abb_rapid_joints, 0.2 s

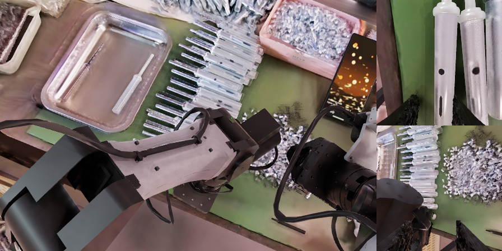R joints -1 84 69 -47 -34 10, 347 -81 188, 40 56 -73, 8 -81 -58, 40. L joints -26 109 68 -54 -11 -117, 291 63 13, 0 22 -98, 100 -2 -1, 30. Camera 74 -32 813, 36 18 -91, 44 -90 0
T_ROB_R: MoveAbsJ [-1.1,84.4,69.4,-47.5,-34.5,9.9], vmax, fine, tool0;
T_ROB_R: g_MoveTo 39.8;
T_ROB_L: MoveAbsJ [-26.2,109.3,68.3,-54.5,-11.3,-116.6], vmax, fine, tool0;
T_ROB_L: g_MoveTo 30.1;

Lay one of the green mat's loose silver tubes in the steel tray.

T_ROB_R: g_MoveTo 40.0;
T_ROB_L: MoveAbsJ [-26.4,110.7,68.8,-56.1,-13.3,-117.0], vmax, fine, tool0;
T_ROB_L: g_MoveTo 0.0;
